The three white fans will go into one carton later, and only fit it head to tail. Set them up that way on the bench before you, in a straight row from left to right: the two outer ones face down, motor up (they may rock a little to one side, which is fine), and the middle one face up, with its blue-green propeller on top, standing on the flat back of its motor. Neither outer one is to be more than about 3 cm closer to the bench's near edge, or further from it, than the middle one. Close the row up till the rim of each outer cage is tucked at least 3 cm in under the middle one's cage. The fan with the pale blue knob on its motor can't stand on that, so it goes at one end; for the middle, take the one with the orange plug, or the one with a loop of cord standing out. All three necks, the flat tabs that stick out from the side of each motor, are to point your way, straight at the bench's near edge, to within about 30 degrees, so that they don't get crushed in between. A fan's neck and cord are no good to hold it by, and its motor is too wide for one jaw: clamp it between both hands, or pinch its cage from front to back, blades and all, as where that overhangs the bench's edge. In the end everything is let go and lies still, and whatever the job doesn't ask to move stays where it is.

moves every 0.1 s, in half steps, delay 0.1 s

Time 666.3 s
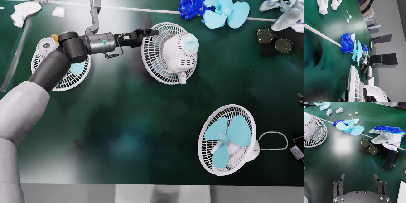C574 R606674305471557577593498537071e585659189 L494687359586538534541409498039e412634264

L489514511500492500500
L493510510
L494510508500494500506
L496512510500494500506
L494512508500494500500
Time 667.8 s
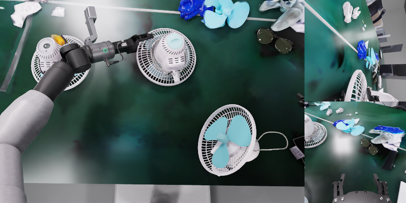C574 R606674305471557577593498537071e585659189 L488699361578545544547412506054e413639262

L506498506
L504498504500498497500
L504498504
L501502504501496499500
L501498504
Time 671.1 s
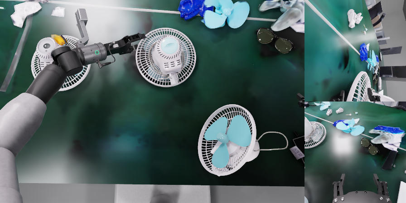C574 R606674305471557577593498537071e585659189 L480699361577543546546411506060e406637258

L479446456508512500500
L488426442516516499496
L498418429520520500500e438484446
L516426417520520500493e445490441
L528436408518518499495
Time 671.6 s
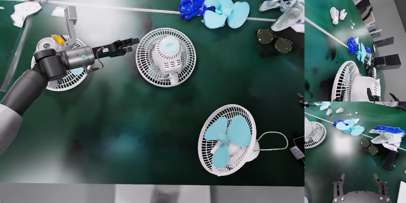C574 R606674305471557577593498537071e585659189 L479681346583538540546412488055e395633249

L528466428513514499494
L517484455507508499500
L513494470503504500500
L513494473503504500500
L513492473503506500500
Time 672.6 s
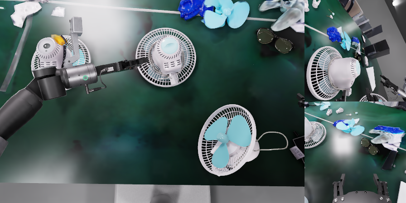C574 R606674305471557577593498537071e585659189 L487673329588533535543414473050e387631239

L513494470503506500500
L514494472504506501500
L514494472506504500500e496506484
L513494470504504499500e497508483
L512494472503504500500
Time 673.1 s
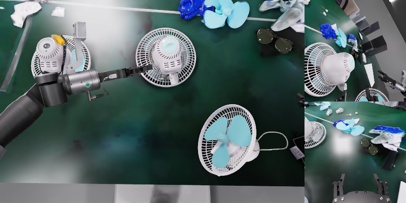C574 R606674305471557577593498537071e585659189 L490672323589532533542415468050e385630237

L510494476503504500500
L513492476503504500493
L514494475504504499493
L516494473506506500495
L514496472503506500500
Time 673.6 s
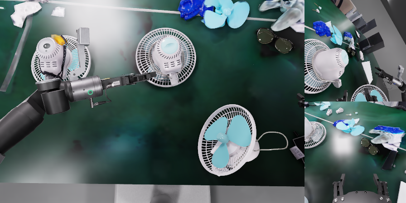C574 R606674305471557577593498537071e585659189 L493669316590531530541416463044e384630234

L516494473503506500500
L514496472504504501500
L516496470506504500500
L513498473
L514498475501504499500
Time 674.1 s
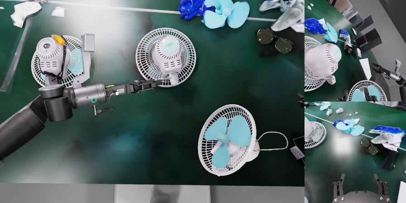C574 R606674305471557577593498537071e585659189 L497668310591529528539418459043e383629233

L517498475503504500500
L519498473503506500500
L519498473
L519498473503504500500
L520498472504504501500
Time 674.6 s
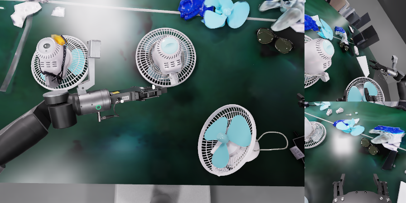C574 R606674305471557577593498537071e585659189 L501666304592529526538419455043e383630232

L519500473503504500500e504512490
L513500479e504512490
L514500480501504499500
L519498479
L523498475504504499500
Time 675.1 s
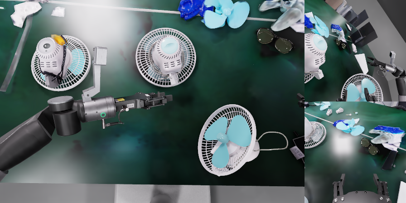C574 R606674305471557577593498537071e585659189 L504666300593528524537420453043e384631230

L524500473
L524500473503504500500
L524498473
L521498473503504500500
L516500479
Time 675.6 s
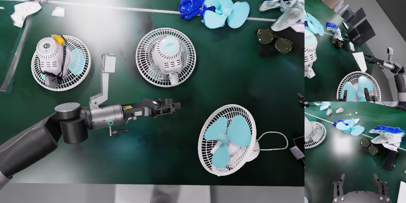C574 R606674305471557577593498537071e585659189 L510666293593528523536422449043e385633230

L516502482501504499500
L520502480
L524500476501504499500
L524500473503504500500
L523500475503504500500
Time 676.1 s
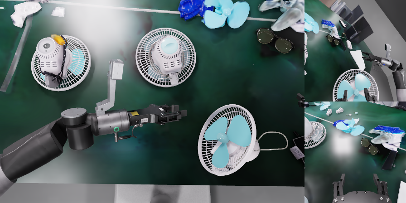C574 R606674305471557577593498537071e585659189 L514666290594527521535423447043e386635230

L524500473501504499500
L523500475504504499500
L517500480
L516500482501504499495e510516493
L520500480501504499495e513520493
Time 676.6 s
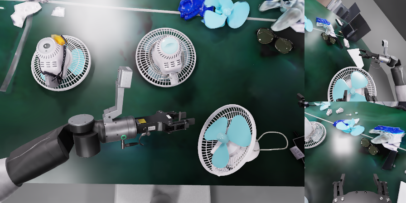C574 R606674305471557577593498537071e585659189 L519666284594527519533425443042e387637230

L524498476
L523498475503504500500
L524500473
L523500475503504500500
L524500473
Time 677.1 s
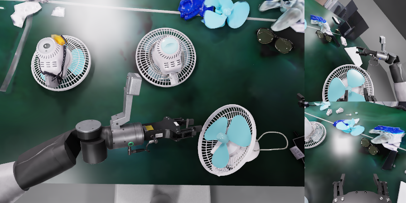C574 R606674305471557577593498537071e585659189 L524666279595526517531426441039e390641230

L517500483
L517500480501504499500
L519500479
L523498475503504500500
L523498475504504499500
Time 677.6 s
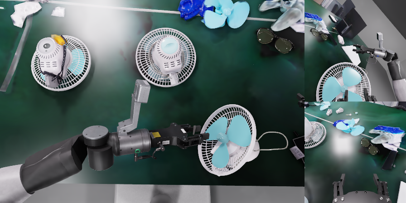C574 R606674305471557577593498537071e585659189 L528666274595526516530427438039e392643230

L524498473
L524500473501504499500
L523500475
L517500483501504499500
L516500482
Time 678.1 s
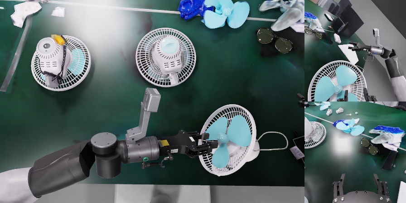C574 R606674305471557577593498537071e585659189 L533666269596525514528428436039e395646230

L516500485503502500500
L516500482
L514498483501504499500
L514500483
L513502487e511514492
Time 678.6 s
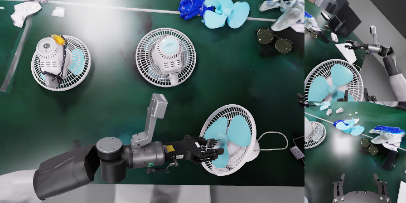C574 R606674305471557577593498537071e585659189 L536666266596525512526430434039e397648230

L511500489501502501500
L510500490
L509498492
L510500490501502499500
L509500492
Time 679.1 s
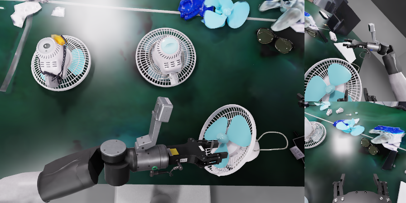C574 R606674305471557577593498537071e585659189 L539666263596525512526431433039e398650229

L509500492
L506500494
L504500493
L506500492503502500500
L509500492
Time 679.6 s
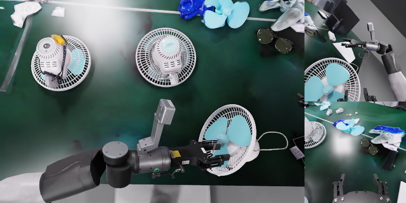C574 R606674305471557577593498537071e585659189 L540666262596525511526431432039e399650229

L509498492
L507500493
L507500493
L509500492
L507500493
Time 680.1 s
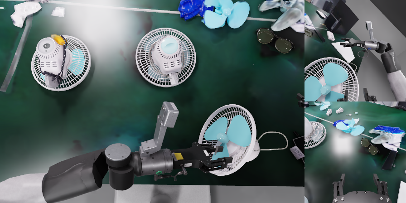C574 R606674305471557577593498537071e585659189 L541666261596525511525432432039e400651229

L503500494
L503500497
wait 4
L511506497500502500495
L520510495501502501495
L526512495
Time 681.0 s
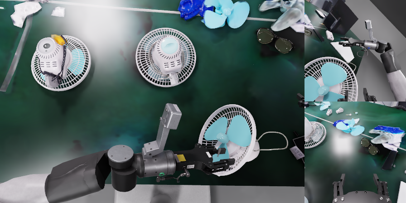C574 R606674305471557577593498537071e585659189 L543667260596525510525432431036e402652229

L521510496
L518510496
L517510497
L518510496
L517510497
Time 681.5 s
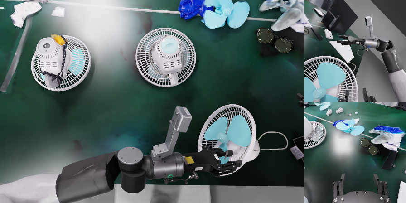C574 R606674305471557577593498537071e585659189 L548669259596525510525432431035e406655230

L516508496
L511506497
L510508496503500500494
L507508496504500499494
L507508493504502499500
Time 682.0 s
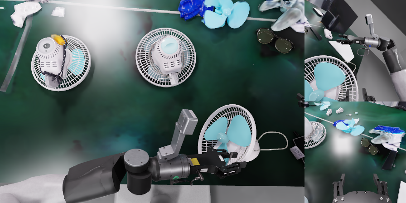C574 R606674305471557577593498537071e585659189 L551671258596525511525433430030e409657230

L506508494
L504508496
L506506497501502499500
L507506496503504500500
L504504499
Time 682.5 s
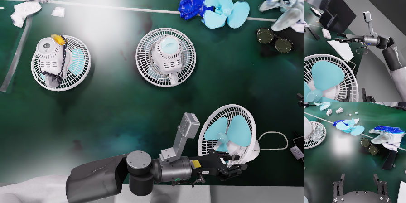C574 R606674305471557577593498537071e585659189 L552673256597524509523434428029e410658230

L501502499504502499500e501502493
L501506496506502497500e500502494
L500508494504504499500
L500508494504504499500
L500508497507504499500
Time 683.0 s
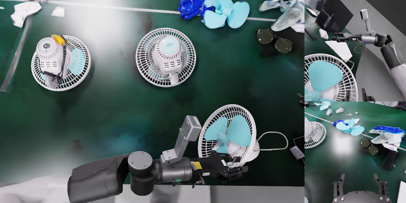C574 R606674305471557577593498537071e585659189 L553674255597522508520437425029e410658230

L499510496506504500500
L500508497506504500500
L500506500503502500471
L499504501500500500471
L499500501500500500482
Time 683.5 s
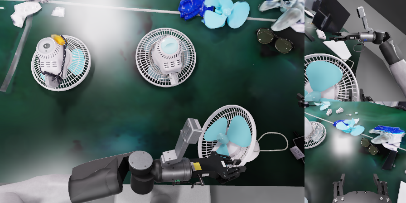C574 R606674305471557577593498537071e585659189 L553675254598521506518440422010e410658231

L500500500500500500491
L500502500500500500491
L497502500500500500491
L499502499
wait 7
L493490513490492504491
L487480524480484508491
L481472535473480510491
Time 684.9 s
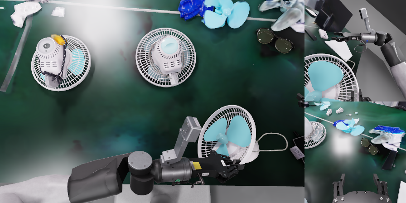C574 R606674305471557577593498537071e585659189 L552674256596525509524435428009e410658230

L478468544472478511492
L478472541480482508493
L480478531490488504493
L480480525491492503494
L480478525491492503494
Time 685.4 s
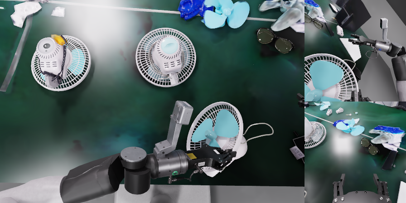C574 R606674305471557577593498537071e585659189 L547671263592535516538426444007e410658228

L481478527494492503494e503504492
L480480525496492501494e499502490
L479480524496494501494
L476480521496496501494
L474480522497496500494
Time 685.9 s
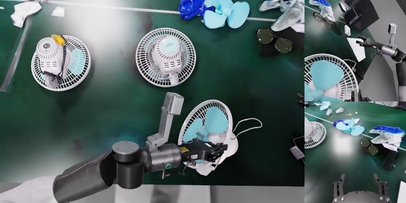C574 R606674305471557577593498537071e585659189 L541671267589541517544424452007e408658227

L476482524497494500494
L483482520
L483482517500498500494
L479482515499498501494
L474482520499498501494
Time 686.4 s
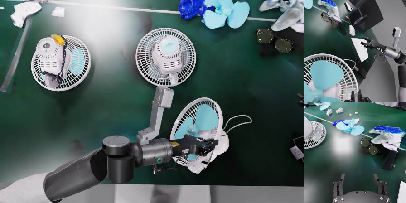C574 R606674305471557577593498537071e585659189 L535670270587545518548424457007e405655227

L473482521
L473482521500498500494
L481482515e494496497
L481482515500500500494e493496496
L479484515
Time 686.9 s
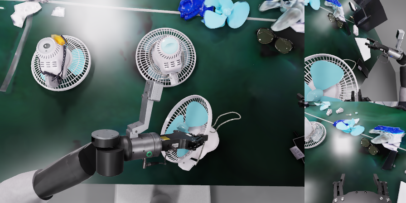C574 R606674305471557577593498537071e585659189 L529670272586548516550424459007e401653226

L474484517501500501494
L473484515
L474482517503500500494
L481484515
L481484513503502500494
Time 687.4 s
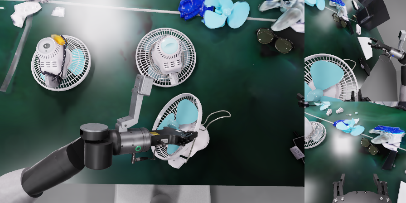C574 R606674305471557577593498537071e585659189 L522670275585550515552424460007e396649226

L477484511
L473482515503502500494
L473484515503502500494
L473484515504502501494
L480484514
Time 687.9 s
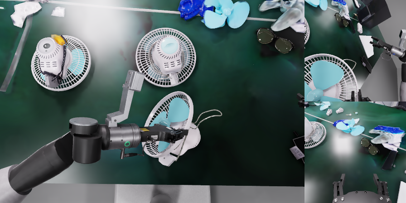C574 R606674305471557577593498537071e585659189 L515669276584553513553426459007e392644226

L481484513503502500494
L480484511503504500494
L474484517504502501494e489488497
L472486517504502501494e489488494
L473486515504502501494
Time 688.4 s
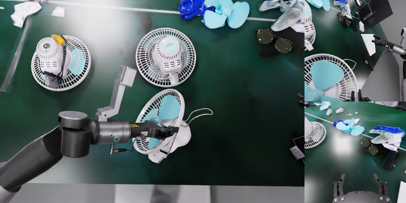C574 R606674305471557577593498537071e585659189 L509669278583555511554427457007e389641225

L481488513
L480486514504502501494
L477486514
L473486518504504501494
L473488515506504503494
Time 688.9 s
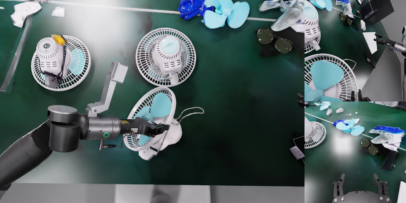C574 R606674305471557577593498537071e585659189 L503669279582557509555429455007e385637224

L474486517506502503494
L481488515
L480486517504504501494
L477488517504506501494
L474486522506502503494
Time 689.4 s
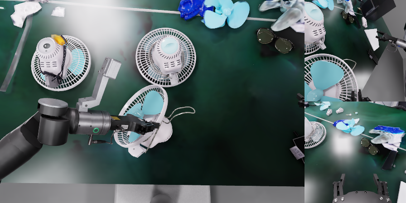C574 R606674305471557577593498537071e585659189 L496669281580560506555432452007e382632224

L476488521506502503494
L476486518506504503494e486470508
L481486518506502500494e486470508
L480488520507502501494
L479490518506504503494
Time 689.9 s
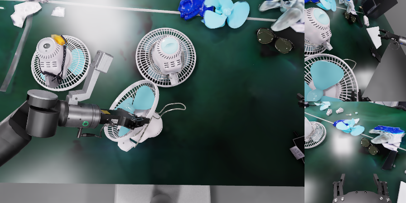C574 R606674305471557577593498537071e585659189 L490669284578563505556435449007e380627225

L476490521506504503494
L477486525507504501494
L477486525506504503494e491474511
L484486521504502501494e491472511
L483488522507502501494
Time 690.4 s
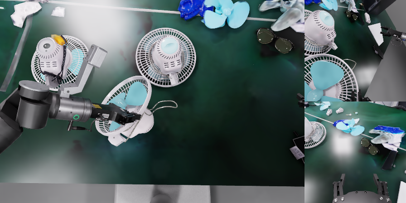C574 R606674305471557577593498537071e585659189 L484669287575566503556438446007e379623226

L481488524507504501494
L480490525507504504494
L480488528508504503494
L481486527507506501494e497480514
L487486524506504500494e496478513
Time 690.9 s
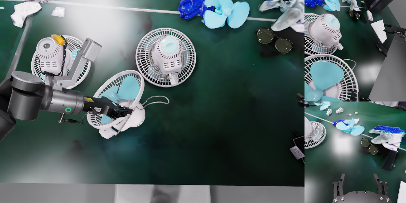C574 R606674305471557577593498537071e585659189 L478669291573568502556442441007e378621228

L487486527508502503494
L490488524507502501494
L491488523506504503494
L493488521504504501494
L496486521506504500494e498482513
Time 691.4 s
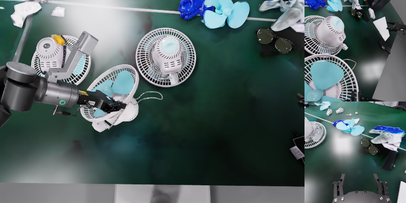C574 R606674305471557577593498537071e585659189 L474669295570571502557446438007e378618230

L496488521506502500494e497478511
L493486521507502501494
L494486520506502500494
L498488516506502500494
L500488514
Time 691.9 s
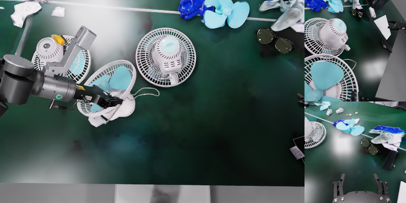C574 R606674305471557577593498537071e585659189 L471670298568573502557448436007e378615232

L501486513e497484508
L501488513504502499494e498482510
L498488516506502500494
L500486517506502500494
L501486516
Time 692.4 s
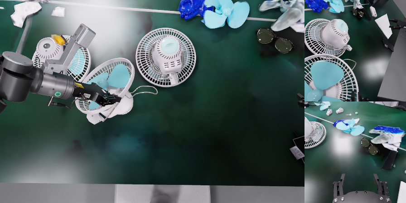C574 R606674305471557577593498537071e585659189 L470670300568574502557450435008e377614234

L503488514
L503488514504502499494
L503488514506504500494e500484511
L503486514506504500494e500482511
L498486516
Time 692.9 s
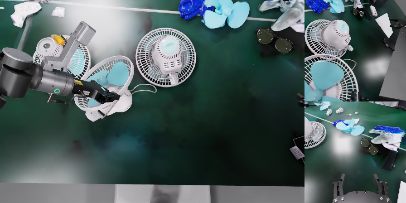C574 R606674305471557577593498537071e585659189 L469670301567574501556451433008e378613235

L498486516
L504488510
L507488507
L507488507
L507488507
L507488507
L506490506
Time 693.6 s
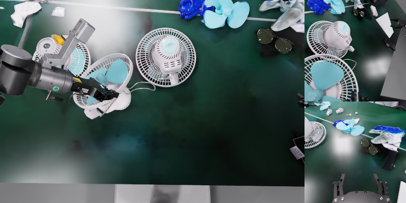C574 R606674305471557577593498537071e585659189 L469669303567574502556452433008e378612236

L503492503
L501496501
hold
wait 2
L501500507501484501494
L503502514501468504494
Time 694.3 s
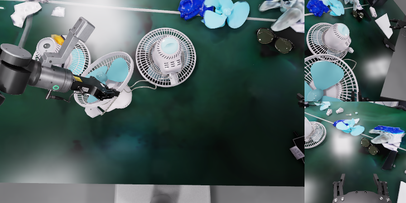C574 R606674305471557577593498537071e585659189 L469668304567574505557452434008e378612236

L504504513500464506494
L504506513500464506493
L507506518501464507494
L505506520501464507494
L510506521500470506494
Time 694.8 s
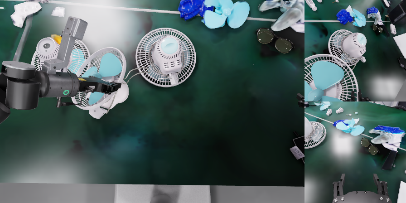C574 R606674305471557577593498537071e585659189 L470668311557577530580457459008e377613234

L511508520500472506493
L511504517501478504493
L511502517501482504493
L508504523500482506493
L510504527500480506493
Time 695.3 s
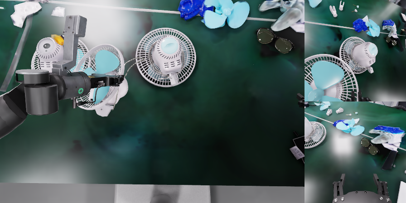C574 R606674305471557577593498537071e585659189 L471669316546579540589460476008e380616238

L508504517500486503493
L507504518500490503493
L503504523499488504493
L505502528500488503493
L505504528500488503493
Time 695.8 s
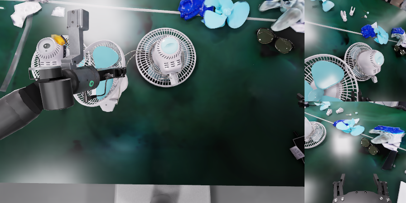C574 R606674305471557577593498537071e585659189 L473669323538580546592463489008e384620244

L503504523500492503493e521524519
L504504521500494503493e520522517
L503504525500494503493
L503504528499492504493
L503502531500492503493
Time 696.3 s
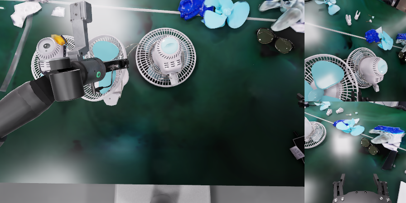C574 R606674305471557577593498537071e585659189 L473670329532581549594465496008e389623249

L503502523
L500504523500498503493
L498504527500498506493
L501504530501498504493
L501504530500496503493
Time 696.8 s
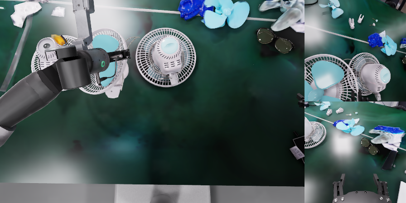C574 R606674305471557577593498537071e585659189 L474670336530581550594466499008e392625254

L500504523
L500502523
L498504527500502503493
L498504530
L498504530500502503493
